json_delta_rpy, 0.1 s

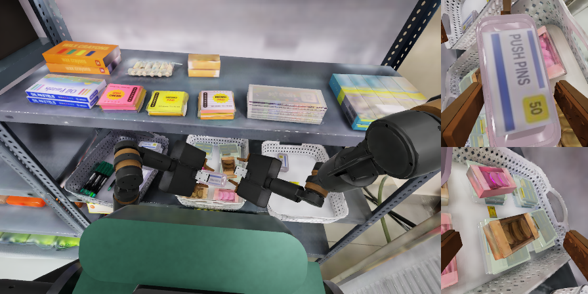R 431 -58 121, 62 60 -50, 75 -29 59, 71. L 383 33 135, 32 -61 -72, -79 26 -56, 46. Camera -15 -17 697, 69 2 -72, 7 -100 4

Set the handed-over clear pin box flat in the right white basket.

{"right": {"position": {"x": -11.8, "y": 7.1, "z": -1.6}, "rotation": {"roll": -1.9, "pitch": -1.1, "yaw": 3.8}, "grip": 1.00}, "left": {"grip": 0.41}}
